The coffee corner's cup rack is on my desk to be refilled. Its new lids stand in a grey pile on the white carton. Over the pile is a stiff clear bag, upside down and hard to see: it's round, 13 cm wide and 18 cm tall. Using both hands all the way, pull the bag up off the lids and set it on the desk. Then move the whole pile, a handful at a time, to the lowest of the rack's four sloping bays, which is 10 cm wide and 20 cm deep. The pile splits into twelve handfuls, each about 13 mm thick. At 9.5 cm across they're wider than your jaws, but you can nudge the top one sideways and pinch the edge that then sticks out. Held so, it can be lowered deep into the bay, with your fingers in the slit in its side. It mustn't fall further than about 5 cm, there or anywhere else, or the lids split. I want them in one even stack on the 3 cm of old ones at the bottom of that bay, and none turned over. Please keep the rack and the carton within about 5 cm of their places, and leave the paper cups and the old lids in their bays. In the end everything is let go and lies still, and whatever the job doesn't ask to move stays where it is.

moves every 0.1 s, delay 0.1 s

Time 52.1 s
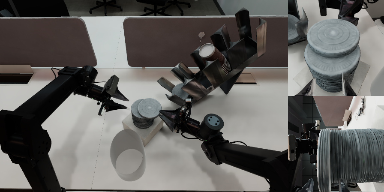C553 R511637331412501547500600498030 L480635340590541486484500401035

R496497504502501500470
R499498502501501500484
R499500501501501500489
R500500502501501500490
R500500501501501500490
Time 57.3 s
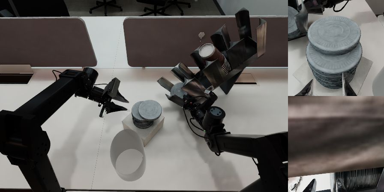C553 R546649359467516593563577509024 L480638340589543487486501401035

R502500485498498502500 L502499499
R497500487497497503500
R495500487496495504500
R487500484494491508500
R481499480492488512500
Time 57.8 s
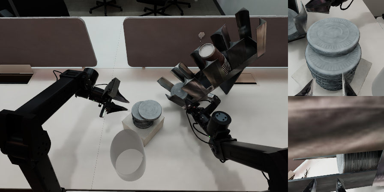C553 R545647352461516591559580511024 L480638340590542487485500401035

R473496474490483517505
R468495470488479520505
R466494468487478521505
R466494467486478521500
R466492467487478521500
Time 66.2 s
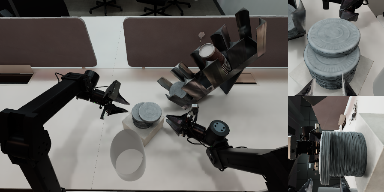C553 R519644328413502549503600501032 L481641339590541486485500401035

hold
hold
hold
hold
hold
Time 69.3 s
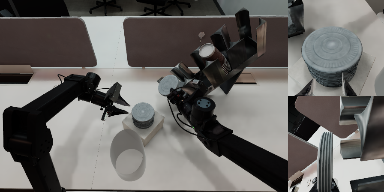C553 R525626353465519592562578507012 L481645340590542486484500401035

R498494514
R500495506
R500495502
R500495501
R499496501
R499496501
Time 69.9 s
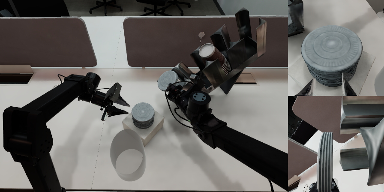C553 R525626358467518593563577507012 L481645340589542486484500401035

R500497501
R500498501
hold
hold
hold
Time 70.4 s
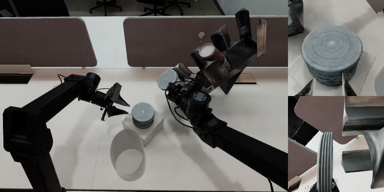C553 R525625358467517593563577508012 L481645340589542486484500401035

hold
R505508502 L507500499
R510515504 L514500498
R516526506 L518498498
R519530507 L518497499
R522534508 L517498500
R524536509501498500490 L517498499
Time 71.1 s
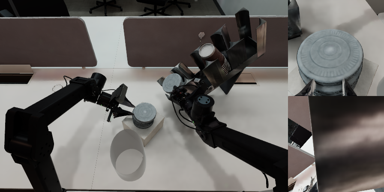C553 R532635361468518593563577507012 L487646338589542485483501401035

R519529507 L510497500
R513519505 L504497501
R505507502502499500514 L500498501
R501503500501500500513 L500498501
R499501498500500500510 L500498501
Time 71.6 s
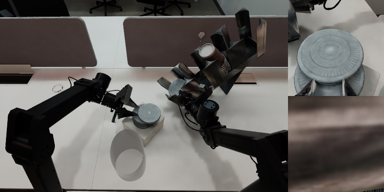C553 R540645364467516593563577508019 L491646338589543485483500401035

R500503498 L500498501
R500504498
R499503498
R500502499 L489499502
L478499504
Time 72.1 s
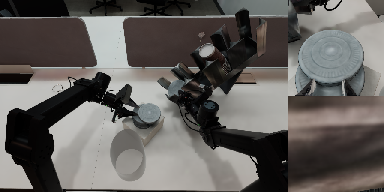C553 R540645364467516593563577509024 L490645338589543485484500401035

R504500489 L473499504
R507498479 L475500502
R508496477 L487500499
R508496479 L497498498
R503498482499497502500 L502498498
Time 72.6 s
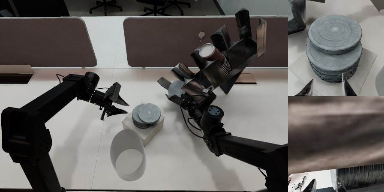C553 R542644357468516593563577508024 L479645340589544487485500401035

R500499486498496503500 L503498498
R494501487497494506500 L502499499
R490502486495492508500 L502499499
R481503480492486513500 L502499499
R474503474490481518500
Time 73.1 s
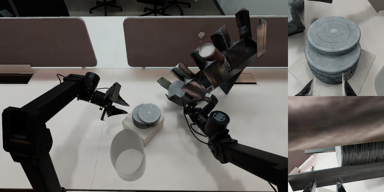C553 R540644349458517589556582511024 L480645340589543486485500401035

R469505470488477522507
R467503468487476524507
R467501468487475524506
R467500467488475524500
R472499471490479520500
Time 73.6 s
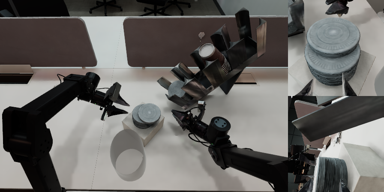C553 R526647335424512564520598506032 L480645340589542486484500401035

R477497476492483517500
R487496488496491510500
R495496495498496505500
R500497499
hold
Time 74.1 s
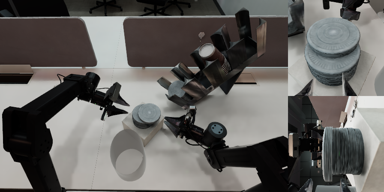C553 R518646328413501549501600500032 L480645340590542486484500401035

hold
hold
R491500506
R482500511
R478500513
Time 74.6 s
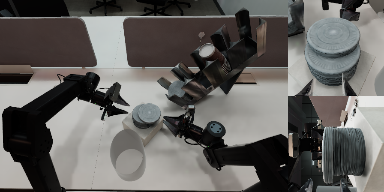C553 R516646329412501548501600499032 L480645340590542486484500401035

R480501514
R489502509499501500468
R497502504499501500468
R500501501500501500483
R500500501500501500489
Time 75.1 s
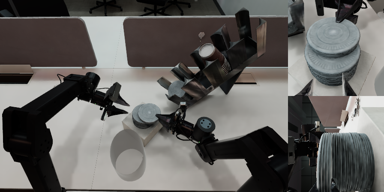C553 R509646333412501547501600499012 L480645340590542486484500401035

R500500501500501500490
R500500501500501500490
R503492499500501499490
R506485498
R510481499503505495490 L501504500
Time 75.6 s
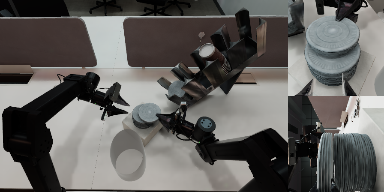C553 R510644333413501549501600499011 L480645340590542486484500401035

R513482500504508491490 L502507500
R516485504506513487490 L502510501
R517489506507516484490 L502511501
R519488510508519481490 L502507501
R520485511510521479490 L501503500
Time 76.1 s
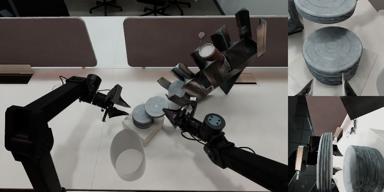C553 R517635334423509564518598507011 L481648340590542486484501401035

R521485515510522478490
R521485518510522478490
R518486525510521479490
R515485530510520480490
R508489537507515485490
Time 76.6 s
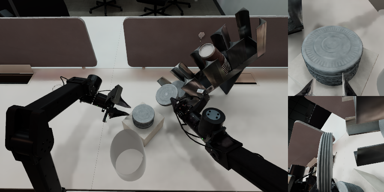C553 R525627342454517587551585511012 L481648340590542486484500401035

R502492541505511489490
R498495534503505494490
R497494525503502497490
R498494513
R499495505
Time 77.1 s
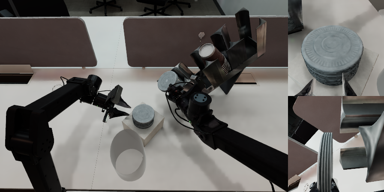C553 R525626357467518593563577507012 L481649340590542486484500401035

R500495501
R500495501
R499495501
R499495501
R499496500
R500498500
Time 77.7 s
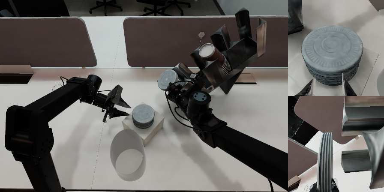C553 R525625358467517593564577508012 L481648340590542486484500401035

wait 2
R505506502 L507500499
R510513504 L515500498
R516524506 L519500498
R518530507 L518500499
R519531508 L517501500
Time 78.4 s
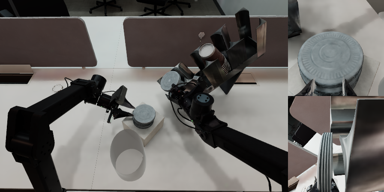C553 R530630360467517593563577508012 L487648339590541485483500401035

R519531508 L517501499
R516525506 L510501500
R512519504 L503501502
R506509502501499500514 L500502502
R502504500500500500514 L499502502
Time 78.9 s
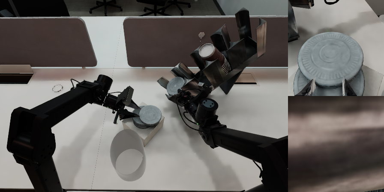C553 R538642364467517593563577508013 L492648338590542485483500401035

R500502499500500500510 L499502502
R500504499 L499502502
R500504498 L499501502
R500505498
R500503499 L489500502
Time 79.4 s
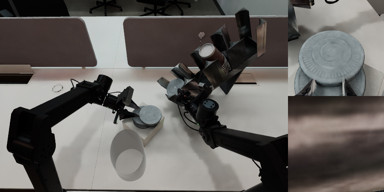C553 R538642364467516593563577509024 L492648338589542485484500401035

L478500503
R503500490 L473500504
R507499480 L475500502
R508495476 L486499498
R508495478 L496498497
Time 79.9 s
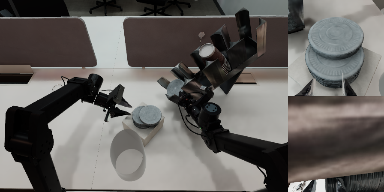C553 R539642358467516593563577509024 L482648340589544487485501401035

R504498482499498502500 L502498497
R500501485497496503500 L503498498
R495503486496494506500 L502498498
R492504486495492508500 L502499498
R484507481492486513500 L502499499
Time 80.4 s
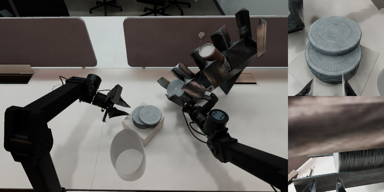C553 R540642350461517591559580510024 L481648340589543487485501401035

R476508475489481518500
R471510470488478521507
R471508469488477523507
R471507469487476524506
R470506468487476524500
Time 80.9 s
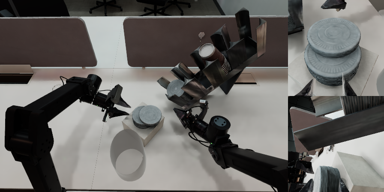C553 R529647338431515571529595508031 L481648340589542486484500401035

R475504472490479521500
R479501476492482517500
R488497487496490510500
R495496494499496505500
R500498499
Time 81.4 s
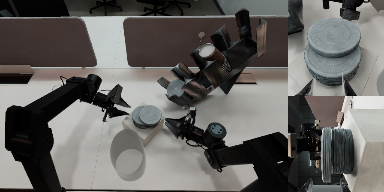C553 R519650328413503548503600499032 L481648340589542486484500401035

hold
hold
hold
R491501504
R482500509
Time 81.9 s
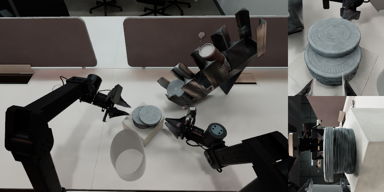C553 R518649328412502548502600499032 L481648340589542486484500401035

R478500513
R479501514
R488502509499502499468
R497501504499501499468
R500501502499501500483
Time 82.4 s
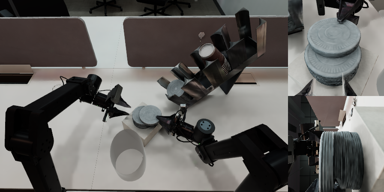C553 R510649332412502547502600499015 L481648340589542486484500401035

R500501501500501500489
R500500501500501500489
R501500501500501500489
R504491499500501499490
R508481497500502498490
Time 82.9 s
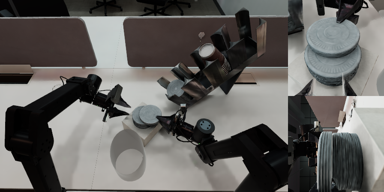C553 R510649332412503548502600498012 L481648340589542486484500401035

R511476498503506495490 L499504500500499500500
R511480500504509491490 L499508500
R514481504506515485490 L499510500
R516480506508519482490 L499509501
R520479509511522479490 L499506501
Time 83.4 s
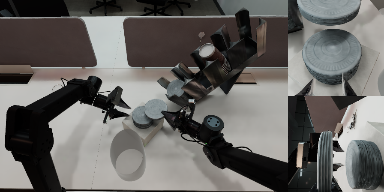C553 R516637332421509561515599505012 L481650340590542486484501401035

R522480511511524477490 L500503500
R523482513511523477490
R524483513511522478490
R519487520509518481490
R513487528508515484490
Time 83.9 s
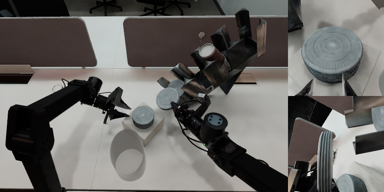C553 R525628337452518586550586510012 L481651340590542486484501401035

R504491540506511489490
R497492548505508492490
R495493541504504496490
R495492530504501499490
R497493516
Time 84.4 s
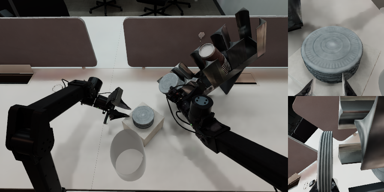C553 R526626355467519593564577507012 L481652340590542486485500401035

R497494506
R498493502
R499493501
R499494501
R499494501
R499495501
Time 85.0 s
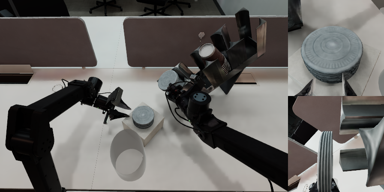C553 R525626358467518593563577508012 L481652340590542486485500401035

R500497501
hold
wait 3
R504508502 L501509500
R509515504 L502517500
R513523504 L502517501
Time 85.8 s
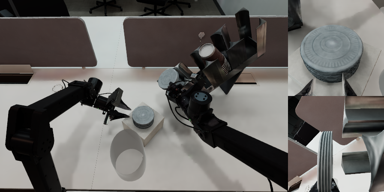C553 R526626359467516593563577509012 L481653340590542487485501401035

R514524505 L501515502500500501500
R514523505 L502510501
R514523505 L502508500
R513521504 L504506500
R511519504 L504505500
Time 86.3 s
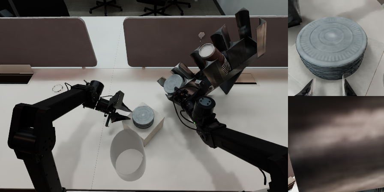C553 R533637362467517593563577508012 L482657340590542487485502401035

R506511502500500500514 L508505499
R502505500500500500513 L511505499
R500501499500500500510 L513503499
R500503498 L513502499
R503502489 L513502499
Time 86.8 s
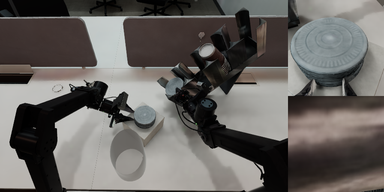C553 R536640363467516593563577509024 L487658339590542486485501401035

R507501479 L513502499
R508497476 L508502500
R508499477 L503502501
R505503481498498501500 L500502501
R502505484497496502500 L500502501
